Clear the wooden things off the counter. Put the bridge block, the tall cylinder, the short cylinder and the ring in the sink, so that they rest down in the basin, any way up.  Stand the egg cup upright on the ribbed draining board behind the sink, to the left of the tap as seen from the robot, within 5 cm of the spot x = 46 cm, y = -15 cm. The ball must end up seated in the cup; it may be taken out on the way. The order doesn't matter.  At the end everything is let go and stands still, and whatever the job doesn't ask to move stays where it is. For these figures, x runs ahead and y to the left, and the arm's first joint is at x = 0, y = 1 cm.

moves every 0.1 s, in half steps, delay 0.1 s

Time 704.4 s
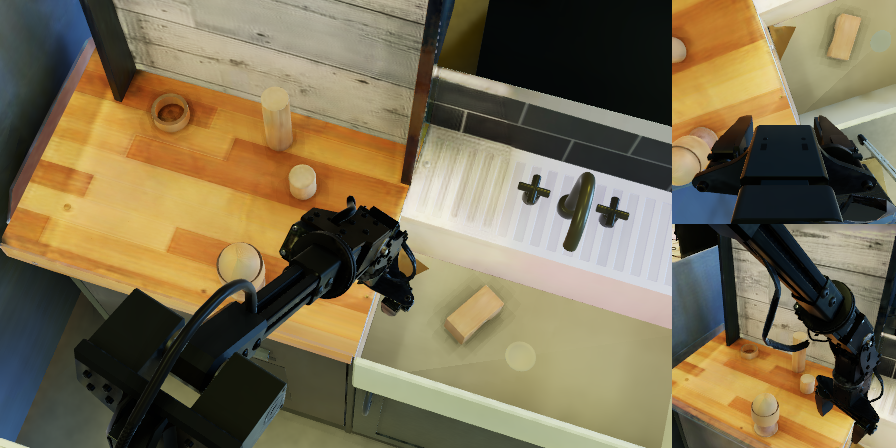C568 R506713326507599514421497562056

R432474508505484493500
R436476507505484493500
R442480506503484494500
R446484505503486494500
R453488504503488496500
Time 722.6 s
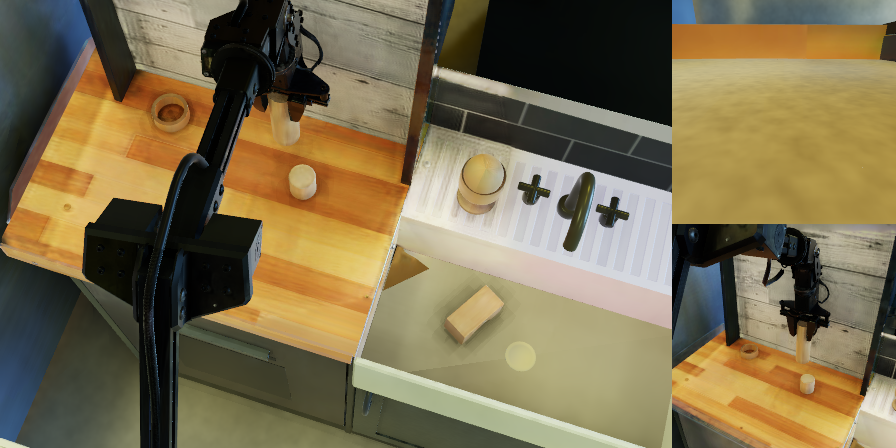C568 R489708370503600508405501533029

hold
hold
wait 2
R513492486500498500490
R525484474500496500490
R541476465502496500490
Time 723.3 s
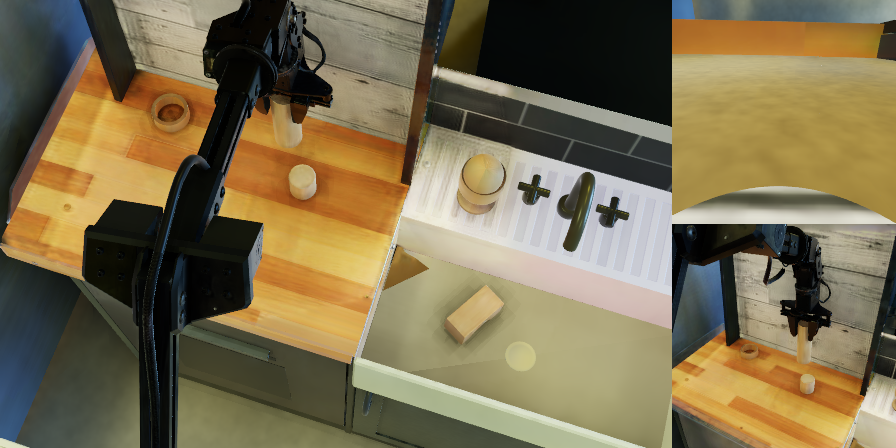C568 R491707368503600507404501530029

R552472458502498500490
R557476455502498500490
R559482456502498500490
R559490454502496500490
R559496456504496501490
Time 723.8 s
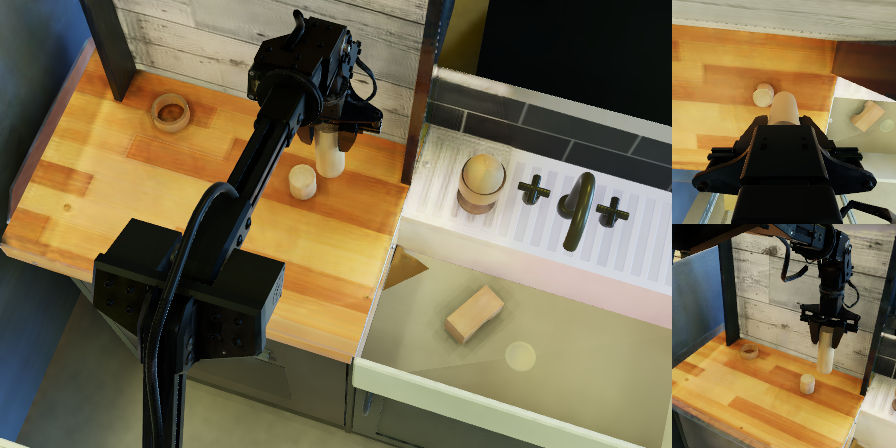C568 R503702356503600505402502522029

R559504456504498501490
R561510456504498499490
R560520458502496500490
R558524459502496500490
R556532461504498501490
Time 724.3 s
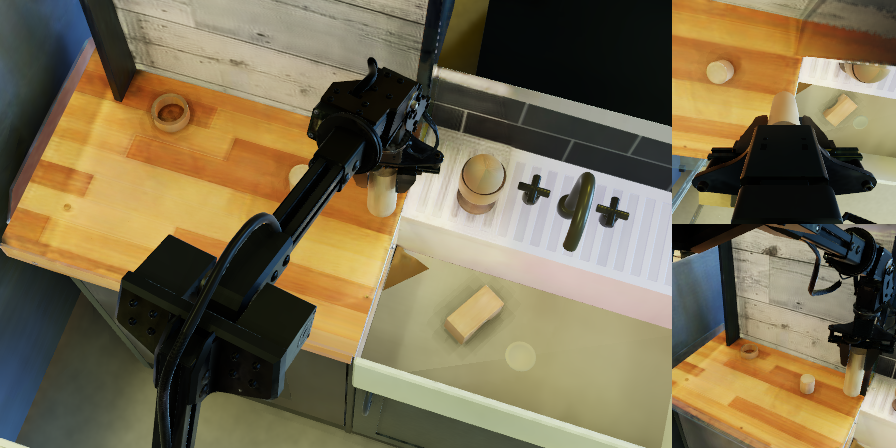C568 R516705346503600507401502514029

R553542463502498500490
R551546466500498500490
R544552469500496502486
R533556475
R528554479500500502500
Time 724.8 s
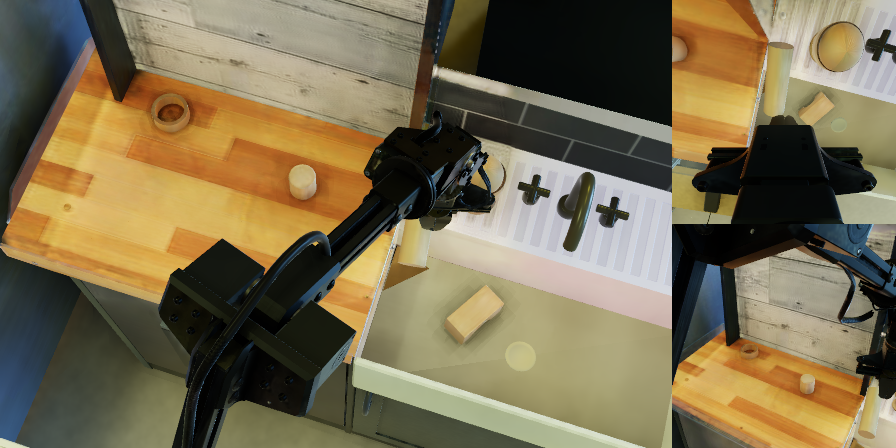C568 R526713340503600509400502508000

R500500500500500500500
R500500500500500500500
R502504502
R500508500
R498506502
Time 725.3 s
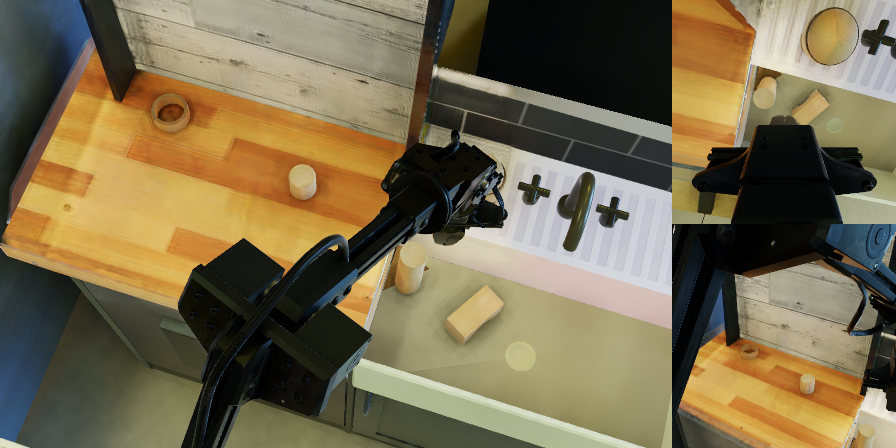C568 R528715338503600509400502508000

R495512505500484500540
R491518505498470498540
R489522506498466498532
R489524506496464499513
R489524506496462499500
R487522506496462499500
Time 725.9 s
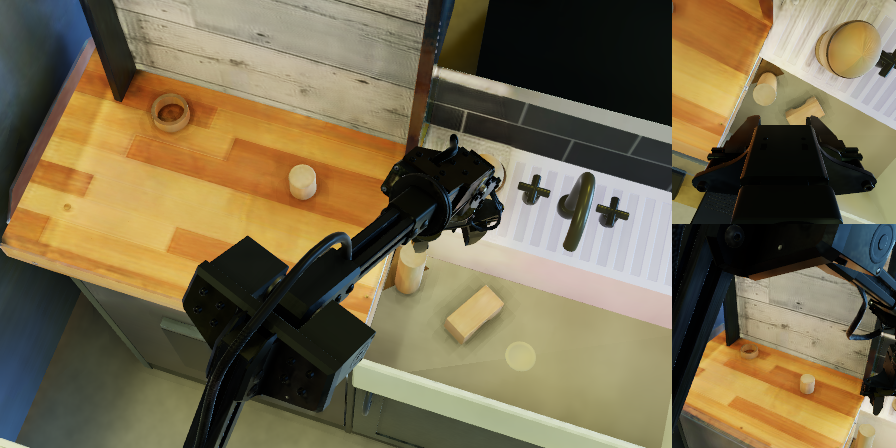C568 R527718338502600508403503478042

R489522506496462499500
R489520506496462499500
R489520506496464499500
R490520508496464497500
R490520508496462497500
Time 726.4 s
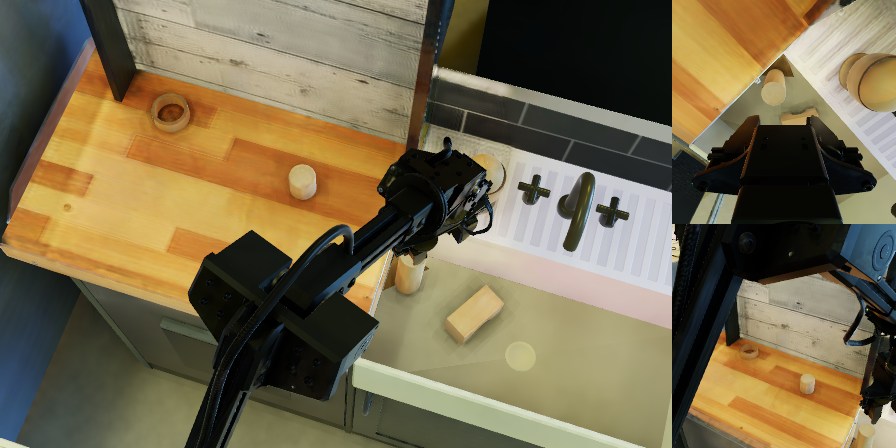C568 R525722338499600506415502448042

R488520508498462500500
R490518508498462498500
R492518509496462497500
R492520509496462497500
R493522507496462497500
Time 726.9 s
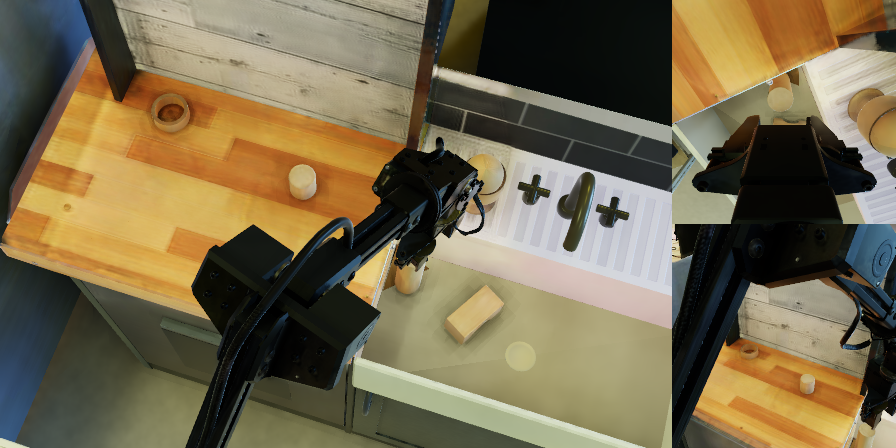C568 R524724339498600504436502423042

R491522505496462497500
R493522507497460495500
R493522507496464497500
R493524507496472497500
R495520505498480498500
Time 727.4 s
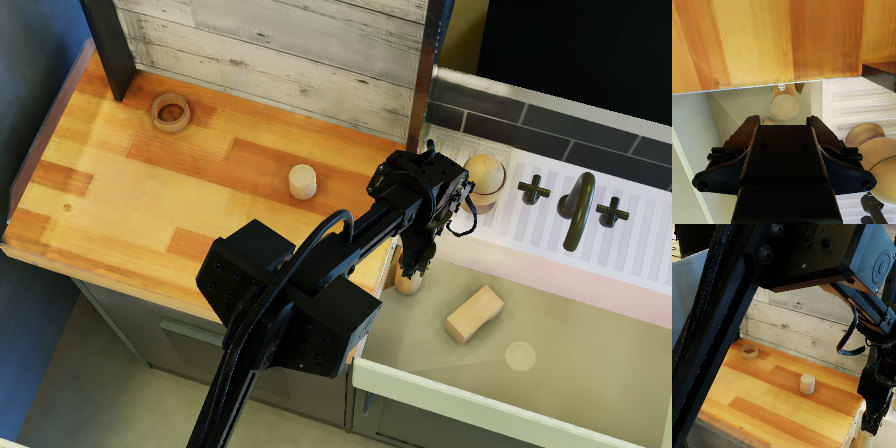C568 R523728338499600501462501408042

R495520505500488498500
R495520505500494498500
R495522503
R495518505
R495512505
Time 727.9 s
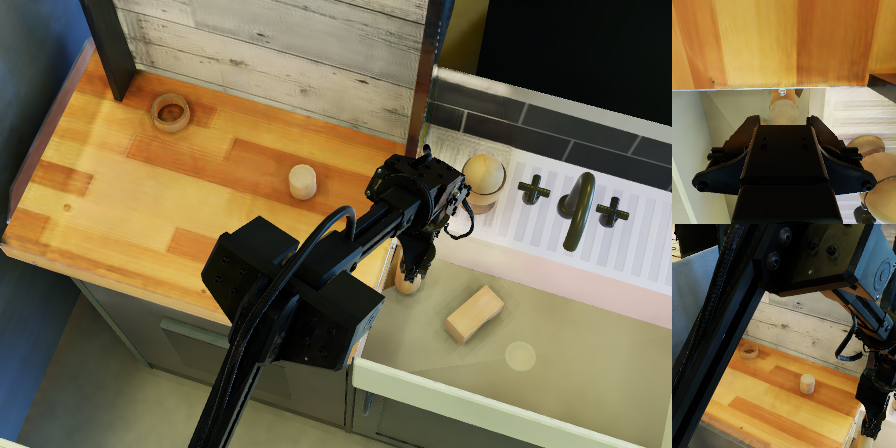C568 R523731339499600501466501406042

R495508503
R497506506
R497506506
R497506506
R497504504
hold
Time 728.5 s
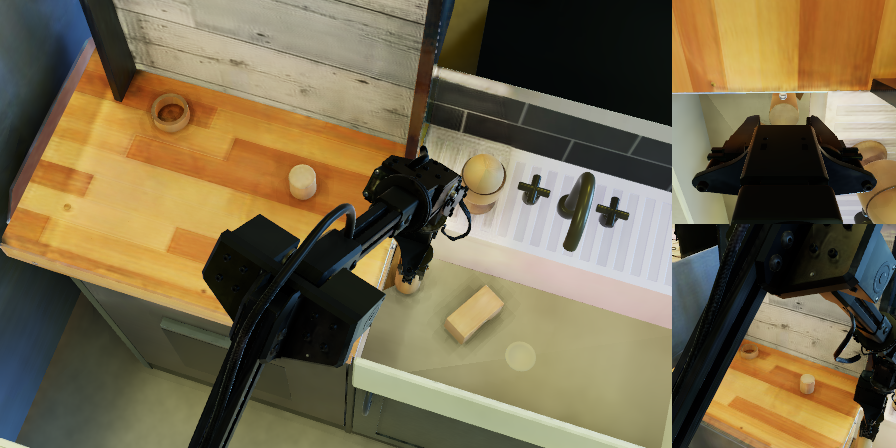C568 R522732339500600501467501406042

hold
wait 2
R503512496
R507524493
R505530493
R505532493
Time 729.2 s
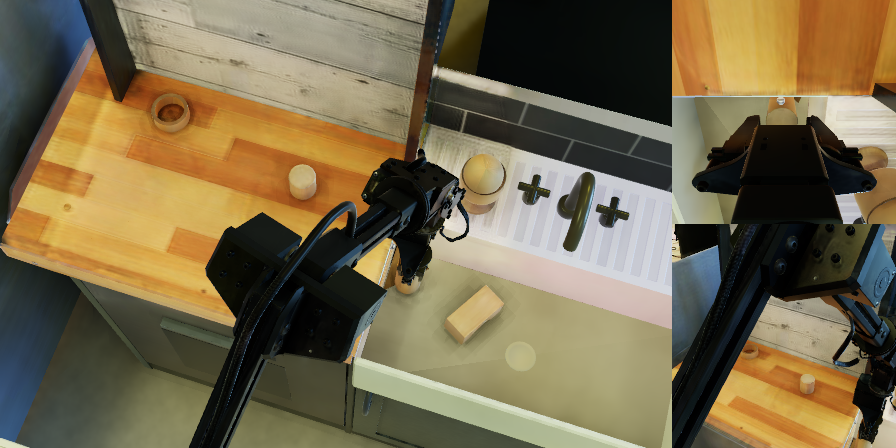C568 R522735339500600501468501405042

R505528495
R505524495
R505514495500502502460
R503506494500502502460
R505502497500504500472
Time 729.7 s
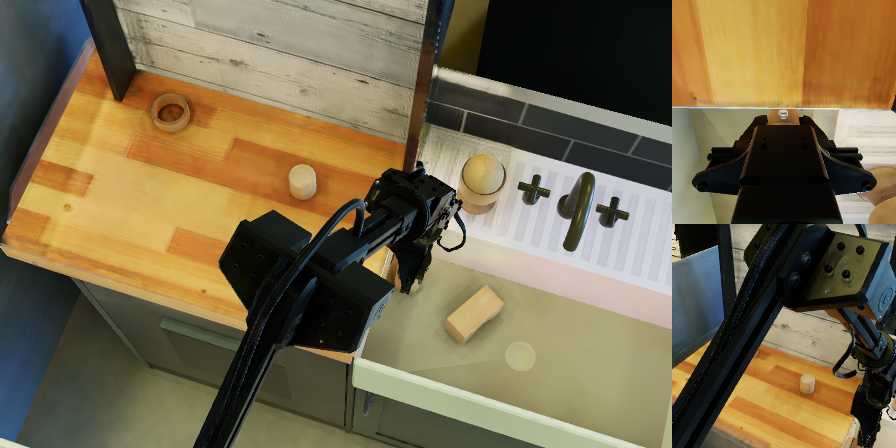C568 R522740339500600501469501405029

R505500497500504500473
R505500497500502500473
R505500497
R503482494
R501464494498502502490
R502458488498504502490
R506450489
R506468491
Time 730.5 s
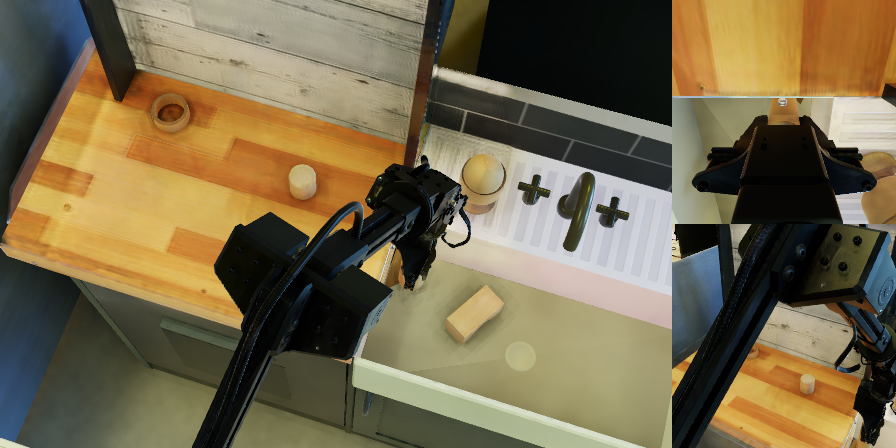C568 R523734338500600501467501406029

R503484494
R499494496
R499494496
R499494496
R499494496
R498496498
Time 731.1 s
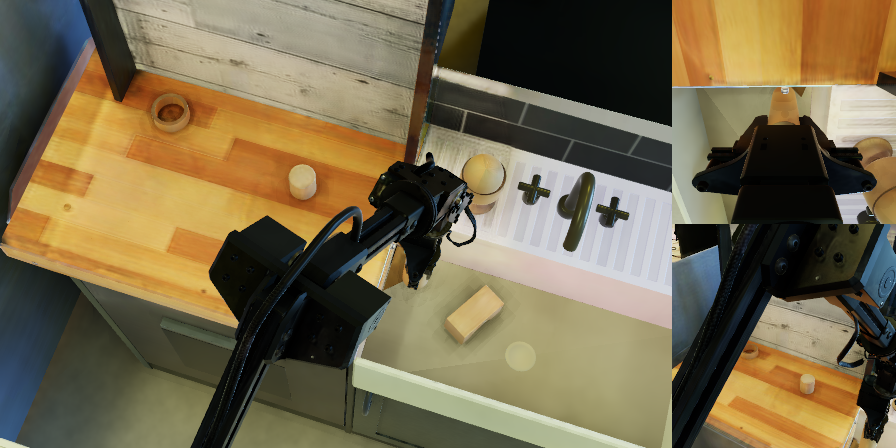C568 R524733338500600501467501406029

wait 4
R505502493500502502490
R512506488500504502490
R519508483
R519510483500506500490
R517514483500506500490
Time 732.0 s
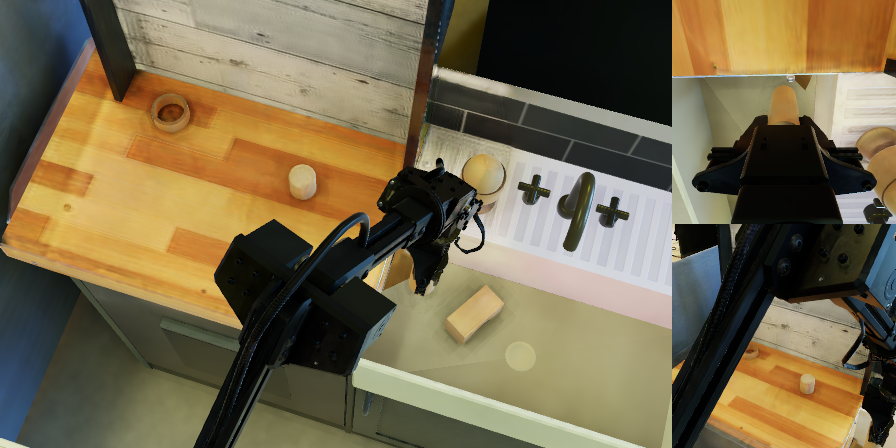C568 R527732335500600501464501407029

R517514485500506500490
R515520486
R514522490
R509518494
R505520497
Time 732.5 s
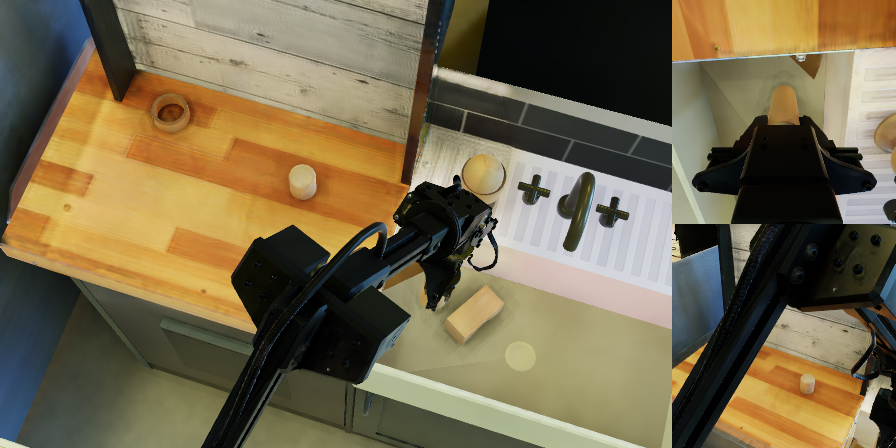C568 R529735332499600500461499408029

R504520501
R502520502
R502516502
R502514502
R502512502
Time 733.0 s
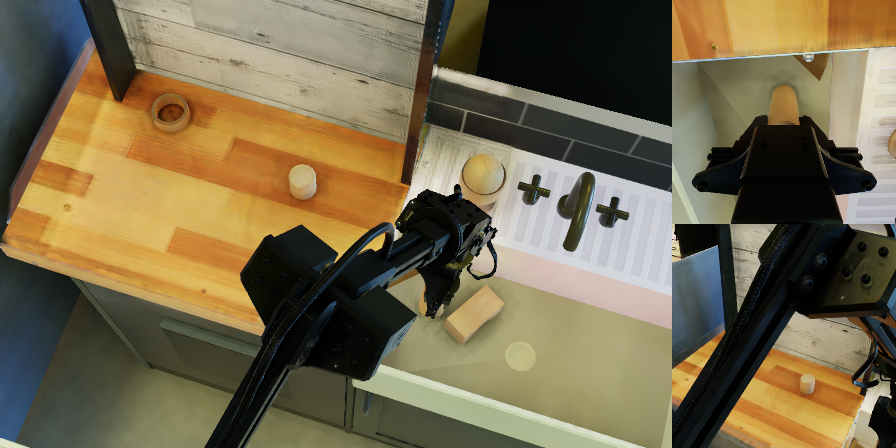C568 R529738331499600499461499408029

R504510503502500498522
R502508502502500498522
R502506502502500498519
R502506502
R502506502
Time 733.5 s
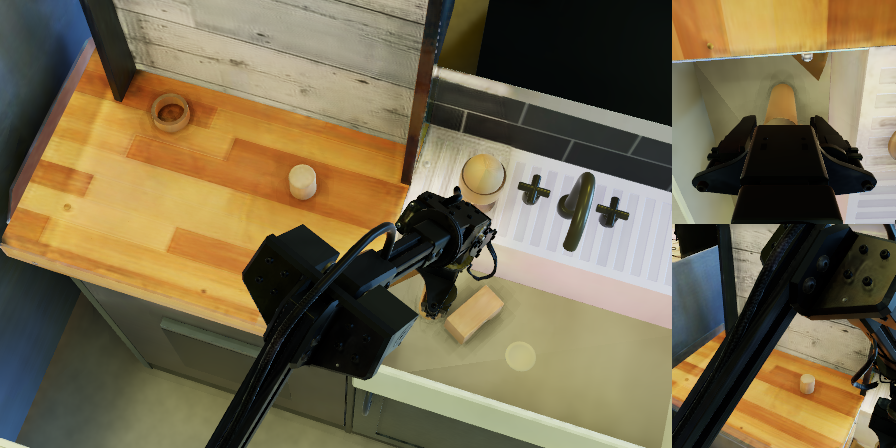C568 R529739332499600500461500408049

R502506502
R500504500
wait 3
R500482502
R499460504
R488446510500514500500
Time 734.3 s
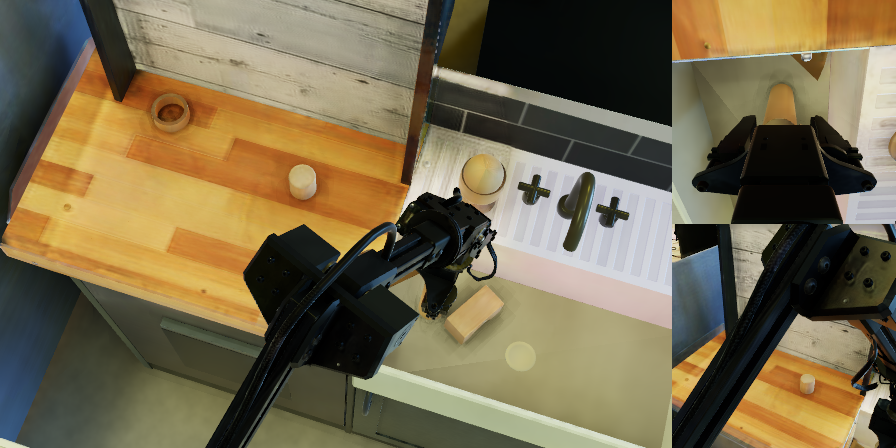C568 R530738332500600500461500408049

R476434520502528500500
R467440529502534500500
R460450532502534500500
R458460533502534500500
R458464531500534500500
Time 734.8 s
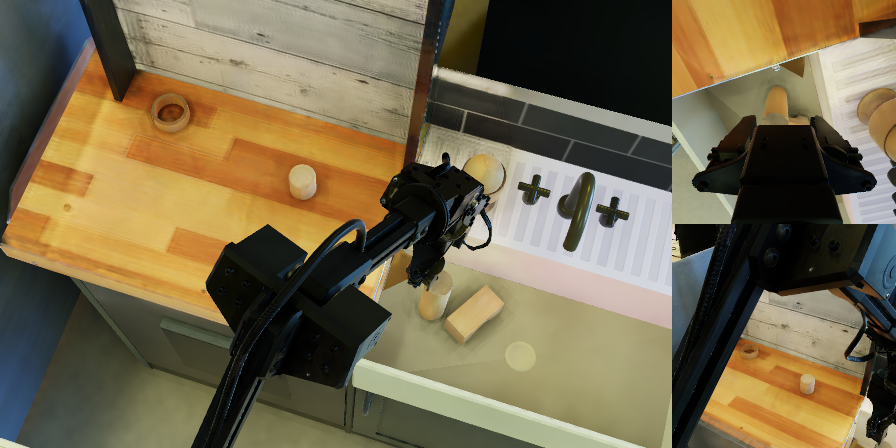C568 R525726337501600502435502424049

R456468531500534500500
R456468531502532500500
R456472531502532500500
R458474531500534500500
R456478531500534502500
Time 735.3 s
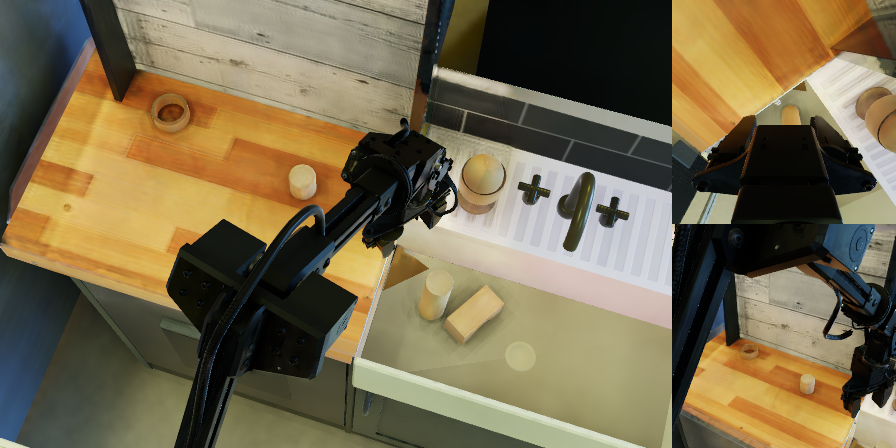C568 R517721342500600501413500450049

R456478533502534500500
R454482530500534500500
R454482532500532500500
R454486530500530500500
R456490531500530500500
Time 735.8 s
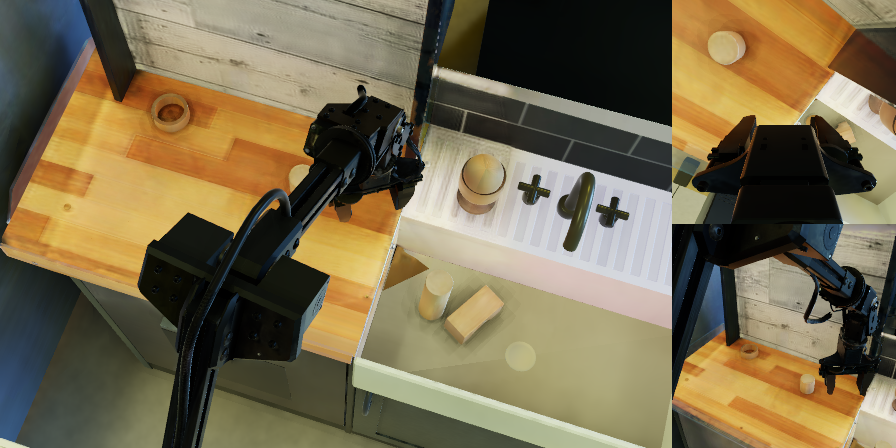C568 R508718349500600501402500482049

R459494527500526500500
R459496523500522500500
R464496520500520500500
R466500518498518502500
R469502517498516502500
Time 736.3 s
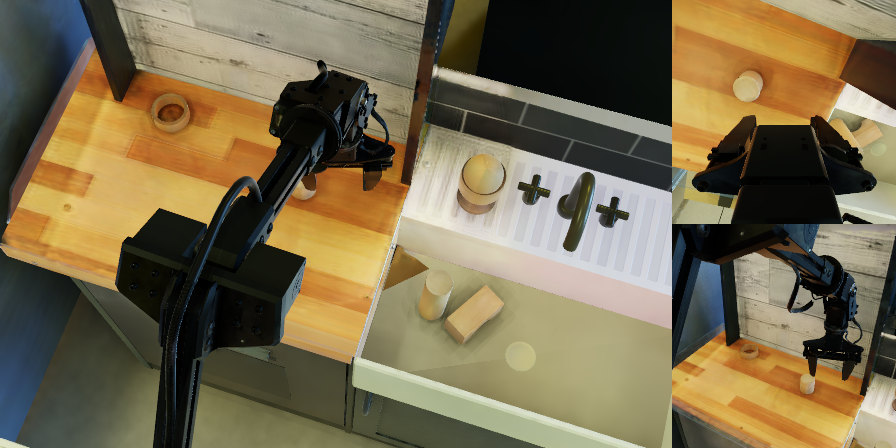C568 R502716355501600503400501504049

R469504515498514502500
R469506513498512502500
R469508515498512500500
R473512514498514502500
R476516512498512500500
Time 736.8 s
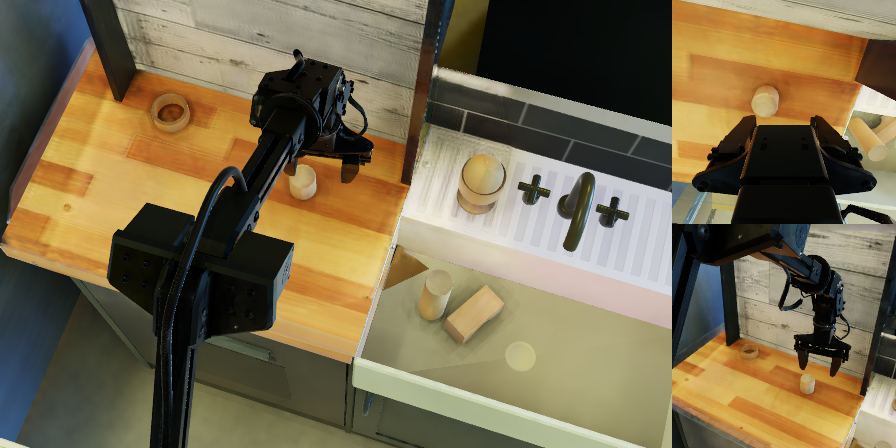C568 R497718358500600503402500518049

R483512507498506500500
R485510505498504500500
R484510507
R487512506498504500500
R489512506
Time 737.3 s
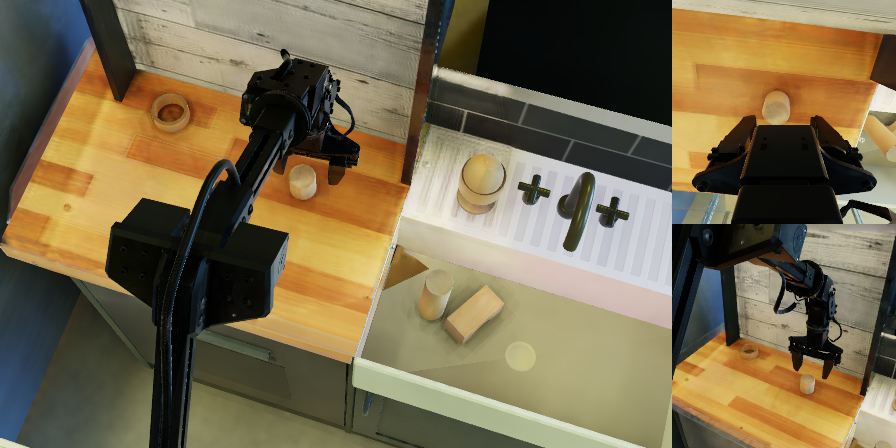C568 R495721359500600500403500523049

R489514504
R491516505
R491510505
R493504503
R493498503
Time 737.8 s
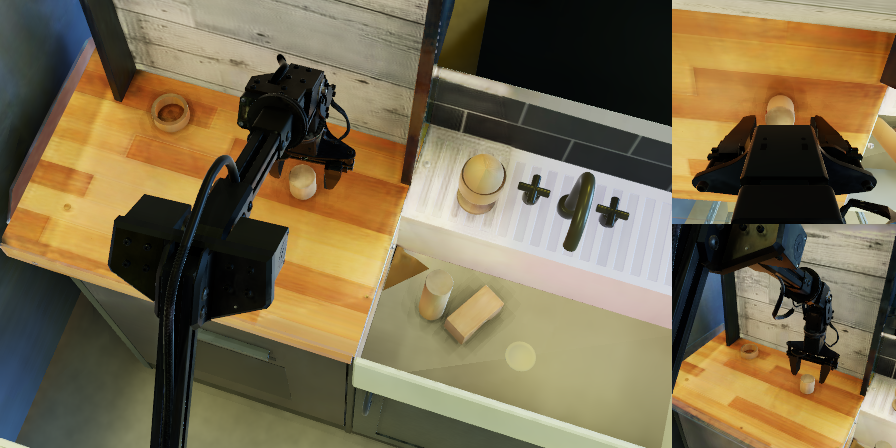C568 R494724359500600500403500523049

R493498503
R495498503
R493498503
R495498503
hold
hold
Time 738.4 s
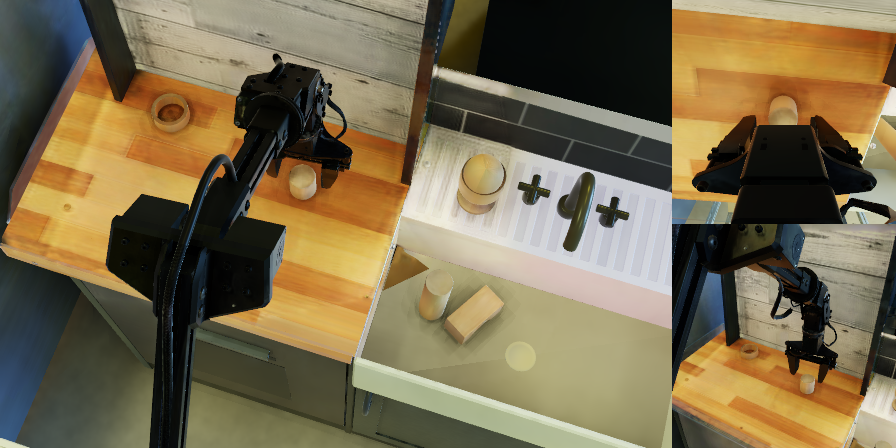C568 R493724359500600500403500523049

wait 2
R500514498500502500500
R498526498
R499536494
R499536494498502502500
R499534492496502501494
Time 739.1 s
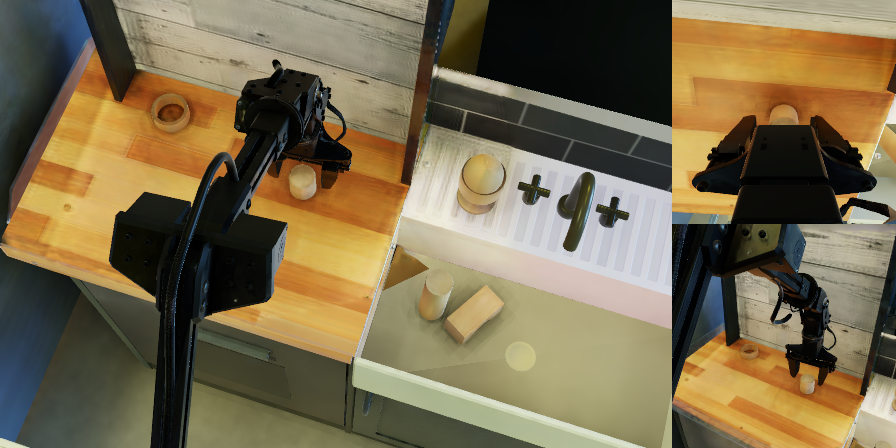C568 R493728360501600502403500524049

R499532494496502501494
R499520494498502502460
R499510496498500502460
R500502498500500500470
R498502498500500500473
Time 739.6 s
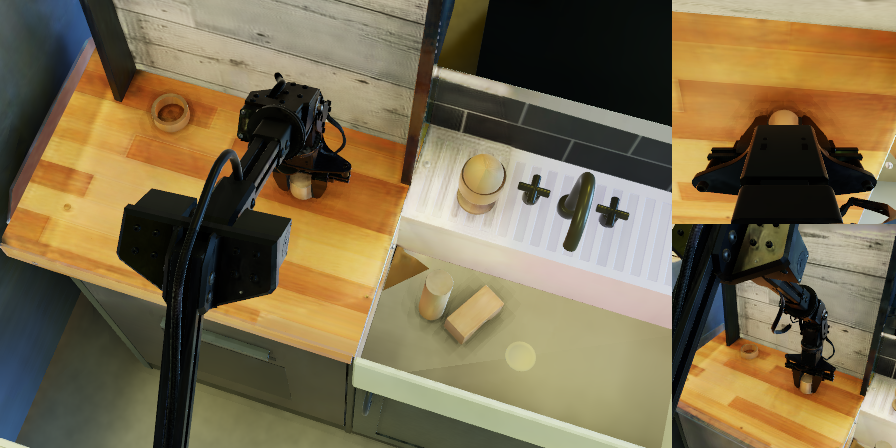C568 R493732360500600501403500525028

R500502498500500500473
R499502496498500502473
R503474494
R508448491
R518438481
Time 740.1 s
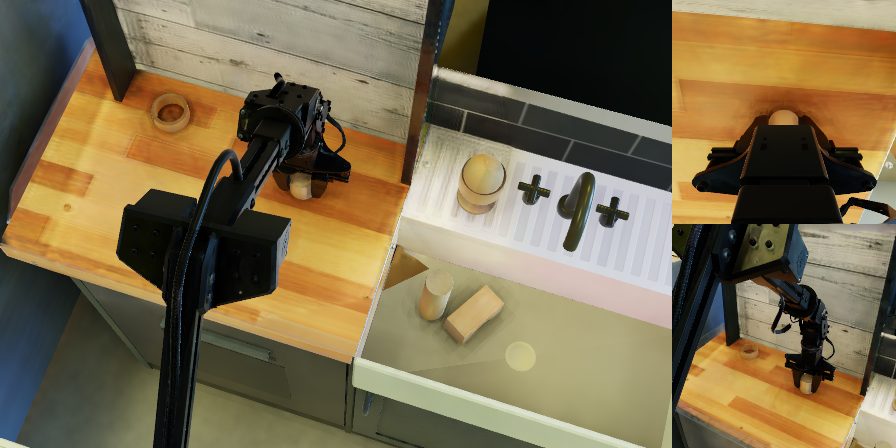C568 R493730359500600499403500525028

R531436475
R526460480
R518482489
R509494495
R503496496
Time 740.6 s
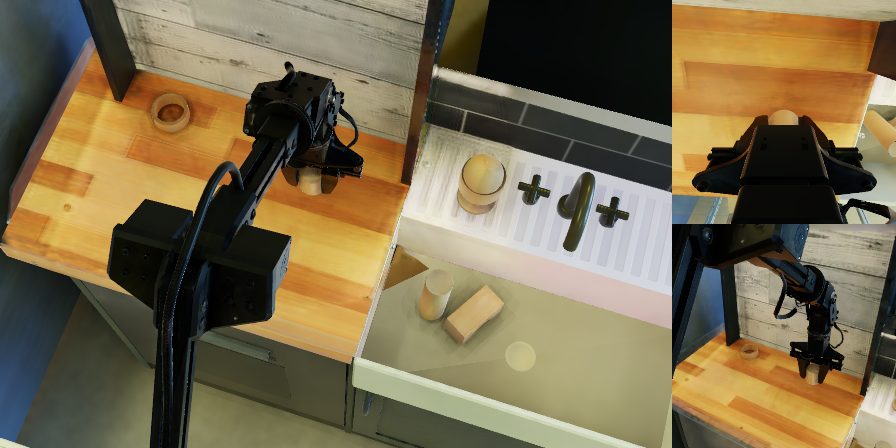C568 R496722356500600501403500526028

R503496496
R503496496
R504496499
R504498499
hold
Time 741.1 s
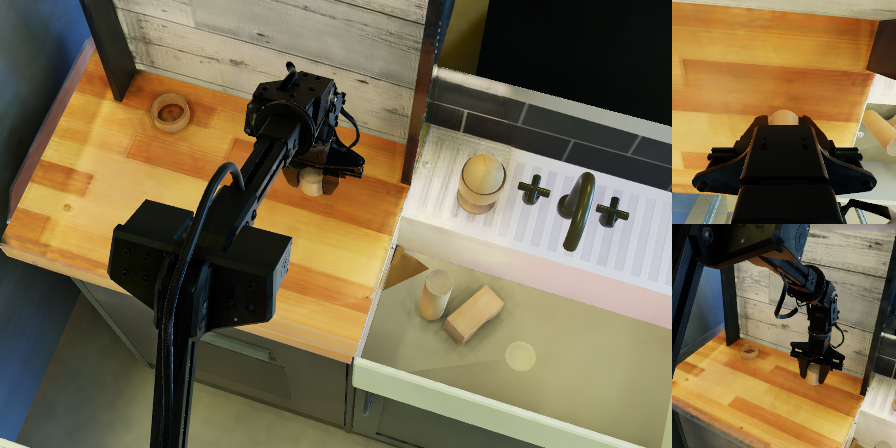C568 R497722356500600500403500525028

hold
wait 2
R511502486
R525506472
R540508456
R549506452502506498490
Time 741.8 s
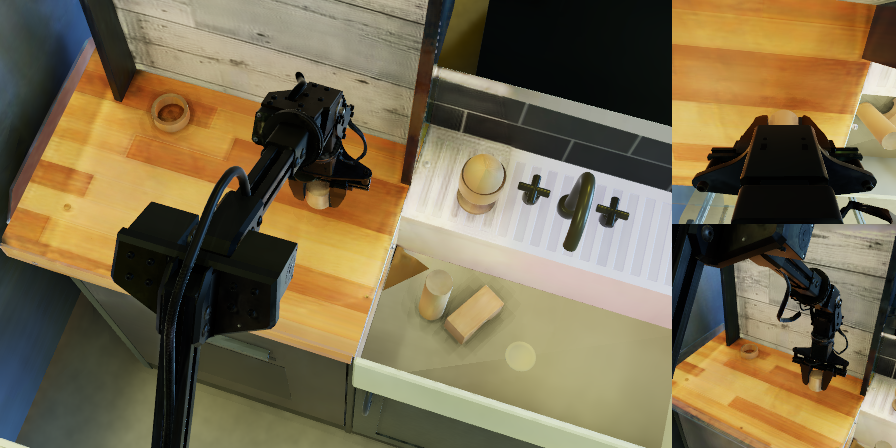C568 R500723351500600498403500523028

R552506448502508498490
R552508448504506499490
R552508446
R554508445502506498490
R554508447502508498490
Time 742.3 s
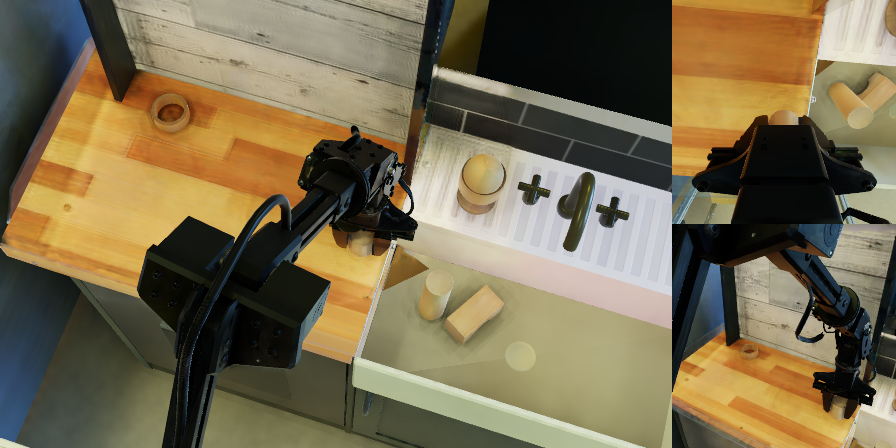C568 R511725338500600499403500525028

R552510446500508498490
R552514446500506498490
R550516446
R548520448502506500490
R546524449502508500490
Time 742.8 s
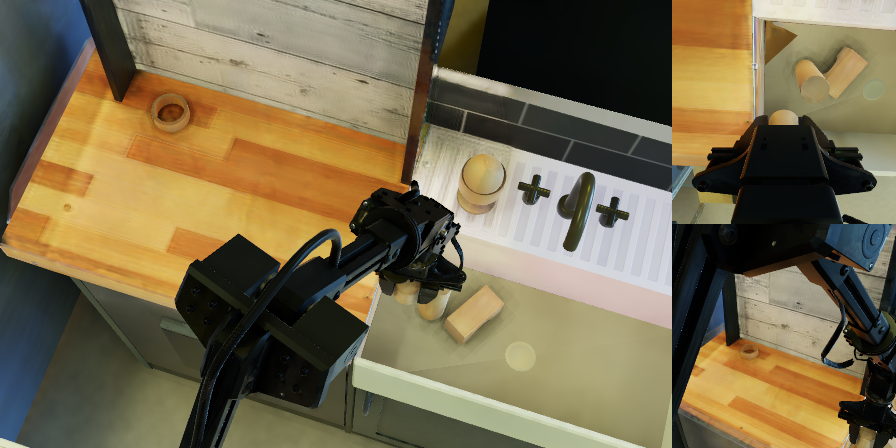C568 R522728326501600500404501526028

R539532452500508500490
R532536457500506500490
R520540465
R515542472
R507542483500504500490
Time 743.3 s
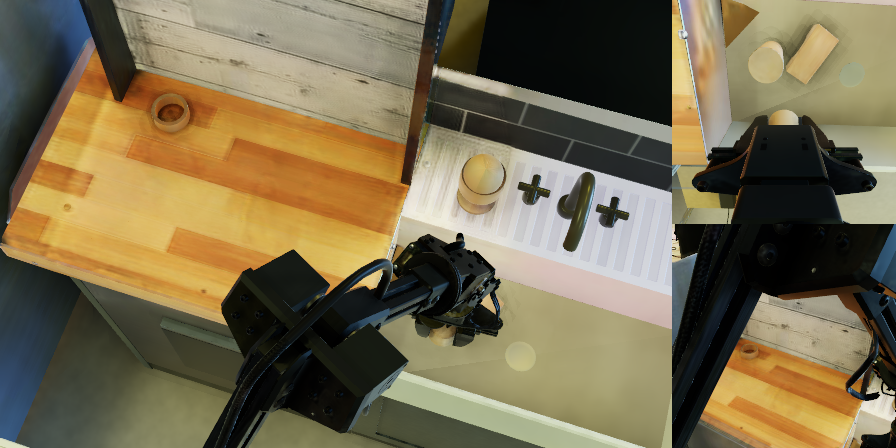C568 R529734318502600501404502528028

R500542490
R495540495
R492538497
R492534497
R494532497
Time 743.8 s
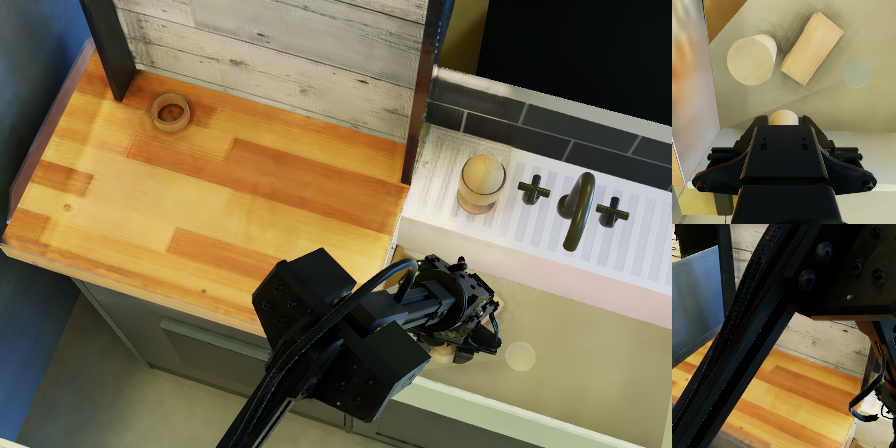C568 R529742316502600500404502529028

R494532499500504502490
R494532499
R494530499
R494530501
R495528503
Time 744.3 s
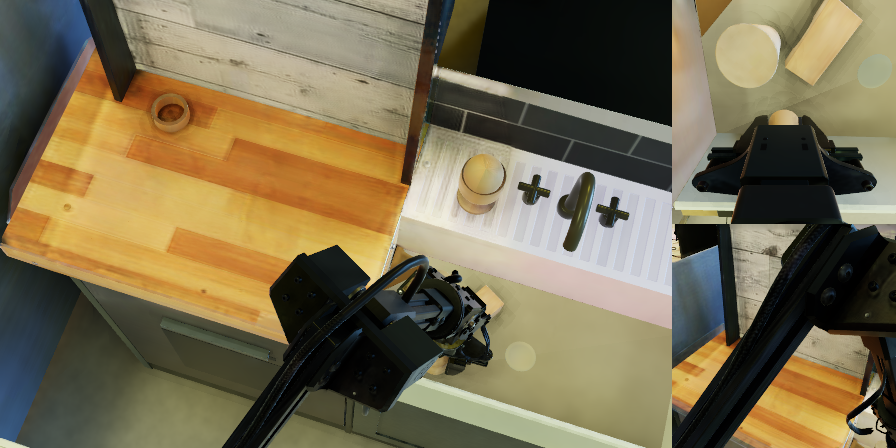C568 R528748315501600499404501529028

R497528504
R497520504
R497518504
R499518506
R499520506
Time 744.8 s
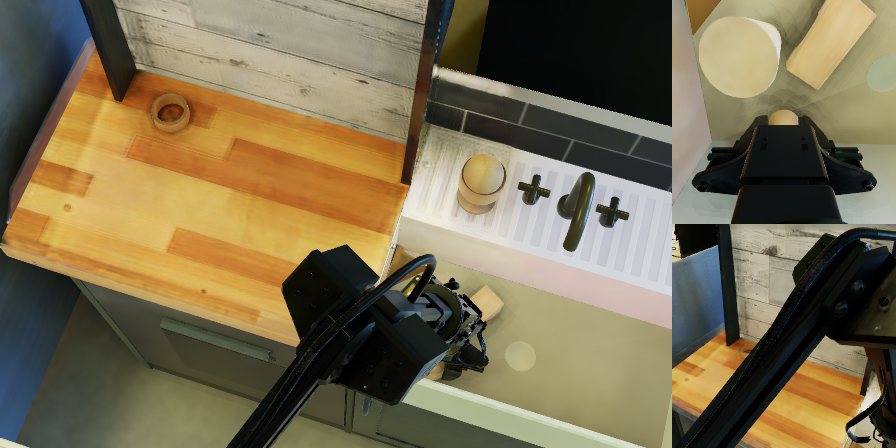C568 R527752315500600499405501530028

R499516504
R497512504
R499510504
R499510506502502498522
R499508506502502498522
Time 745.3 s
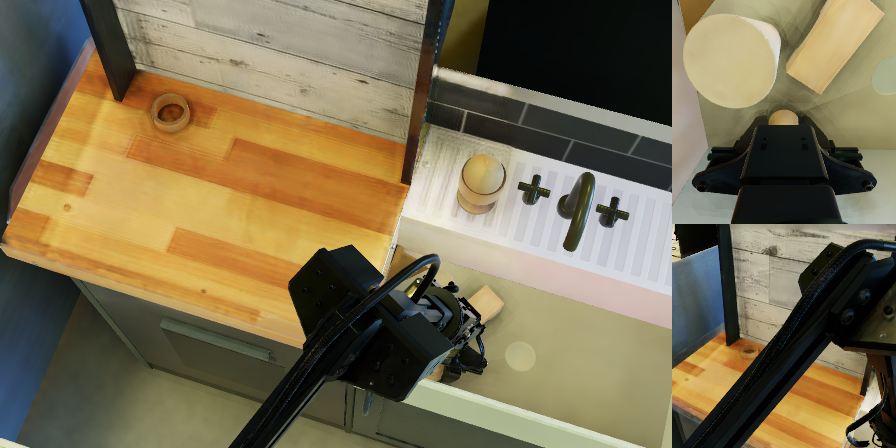C568 R527754314500600499405501530030

R501506506502502498519
R501504504
R499504504
R499504504
R500504502
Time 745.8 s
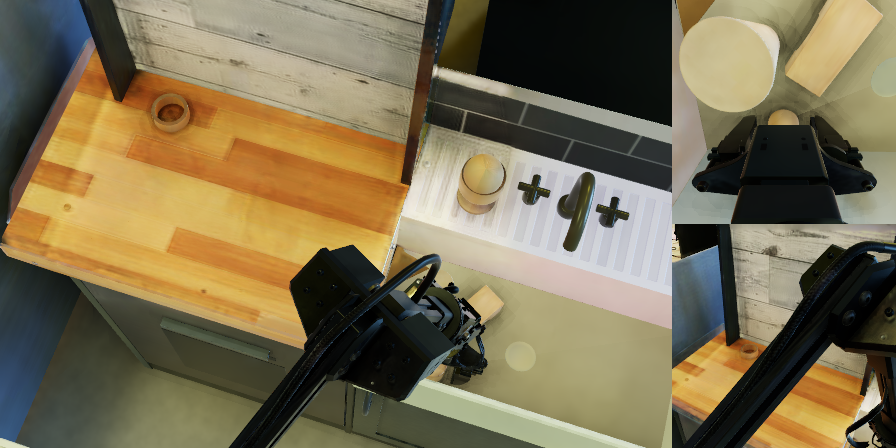C568 R528755315501600500405501530049

hold
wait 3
R500480502
R500460502
R503430509500498500508
R505408517502496500508
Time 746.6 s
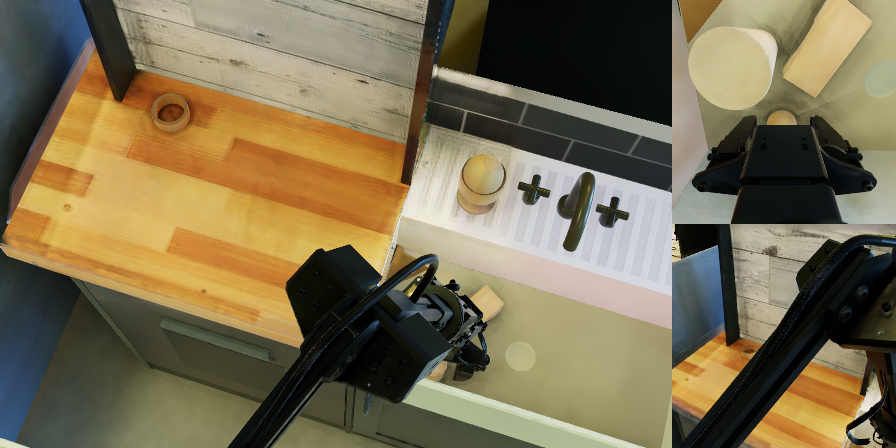C568 R528750315501600500405501531052

R509400528504494499505
R507404532502494498500
R491422541502494498500
R476436546503494496500
R459452550502494498500
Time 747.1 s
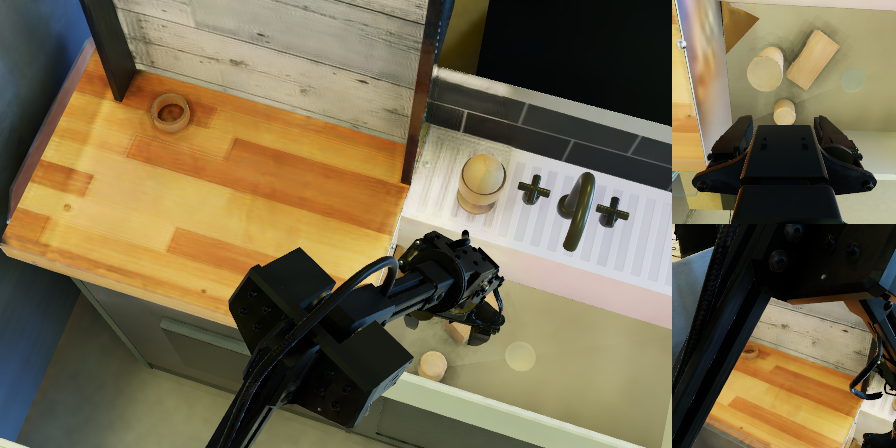C568 R528731322501600502404500529056

R450462552502492498500
R444470551500490498500
R440472552500490500500
R438476552500490500500
R438478550502490498500
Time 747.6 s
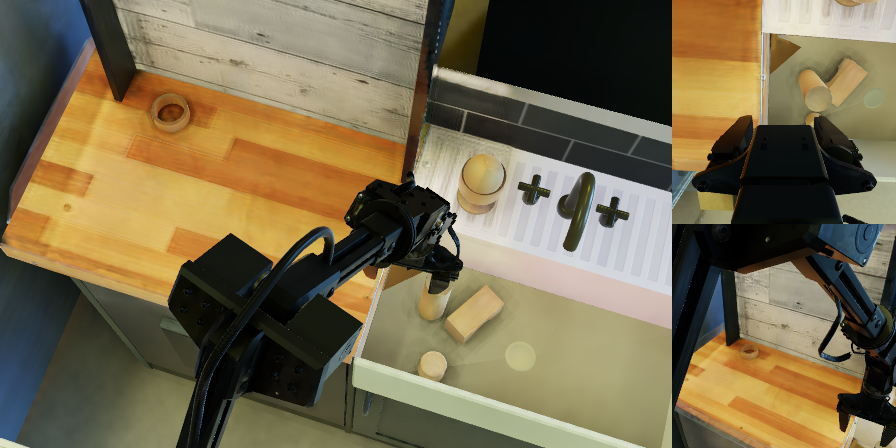C568 R516725334501600503403500526056

R437482548502490498500
R435482547500490500500
R435484547500490500500
R435486547500490498500
R433490545500490500500
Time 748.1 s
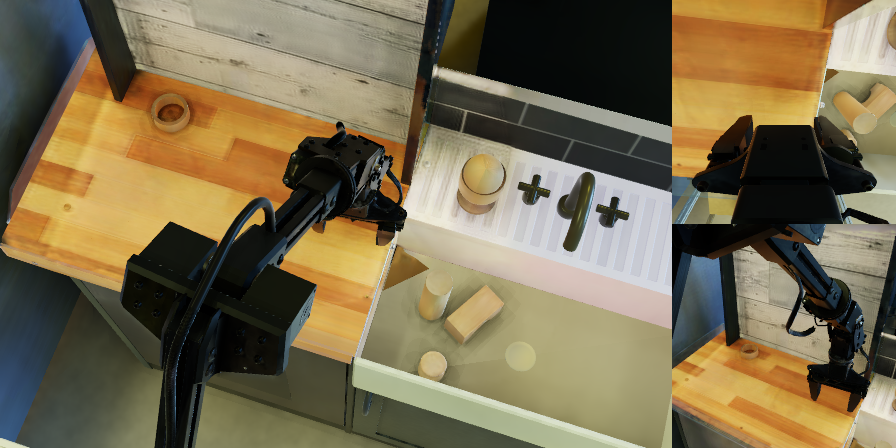C568 R503721345501600506403500522056

R431490545500490500500
R434492543500490500500
R432496543498490500500
R432498541498492500500
R432498541498490500500
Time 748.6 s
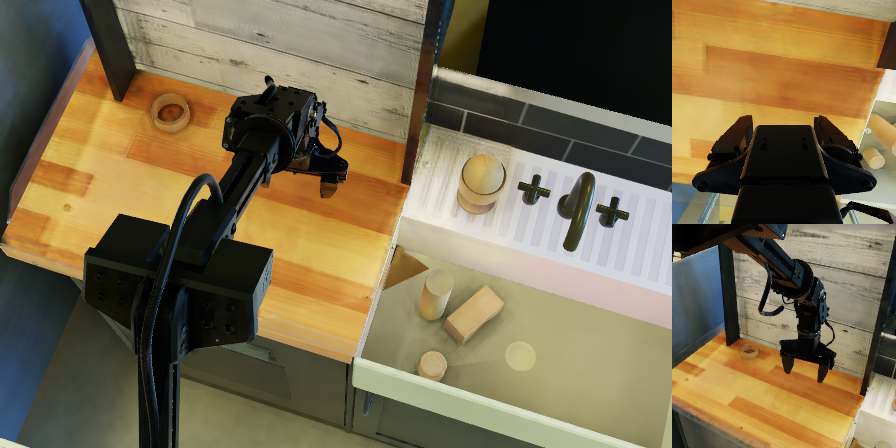C568 R489719357501600509402499518056

R432498539498490498500
R434500539498490498500
R437502538496490497500
R441502534496492497500
R446502531498492498500
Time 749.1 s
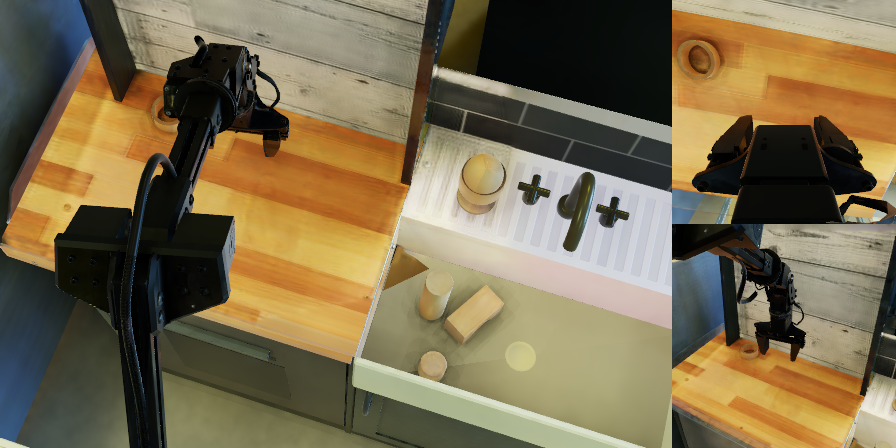C568 R475717367500600510401499514056

R452504528498492498500
R457504523496494497500
R462506520496496497500
R467508516
R469506517498496498500
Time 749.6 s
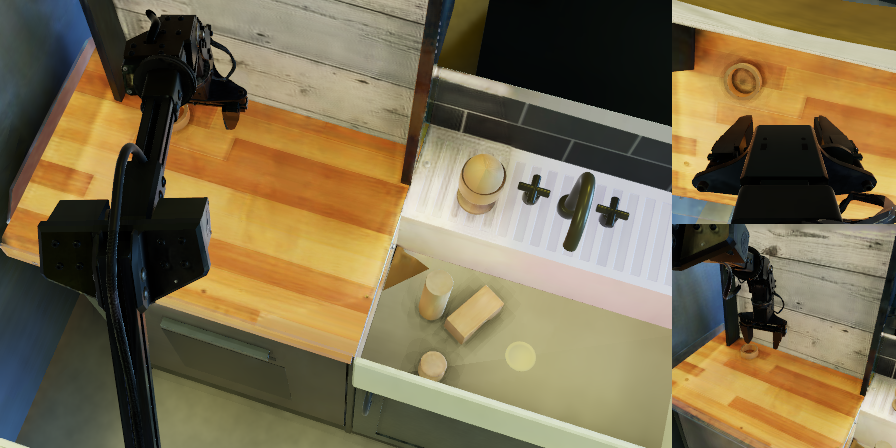C568 R466718374499599511401498511056

R473506514498496498500
R476506512497496495500
R478508510497496495500
R480508511
R480512509
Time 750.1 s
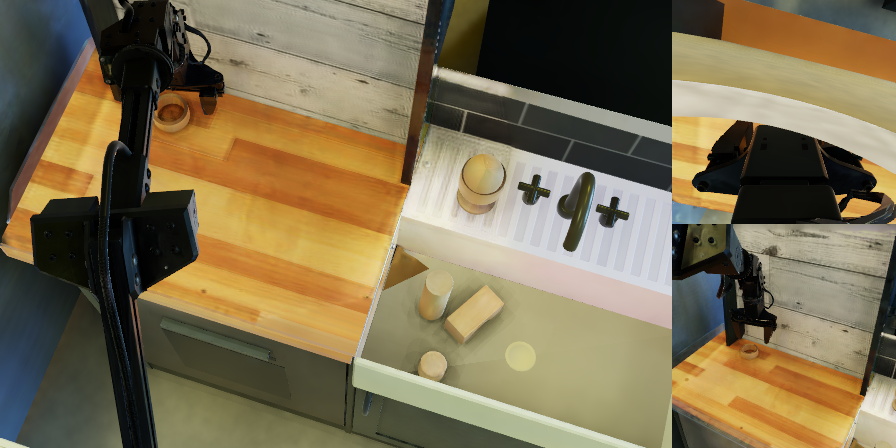C568 R461719379500599511400499509056

R484516507
R487520506
R489522506
R494514501
R494514499
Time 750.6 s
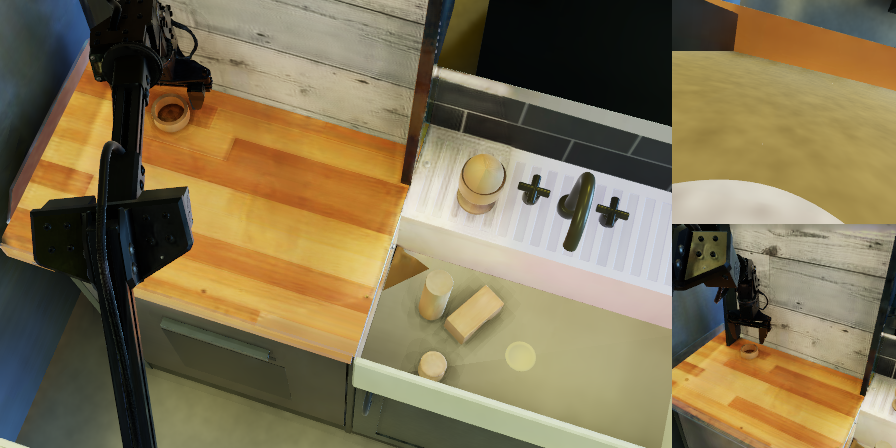C568 R458722381500599511400498509056

R496512501
R496514501498498498500
R496516499
R496516499
R498516502
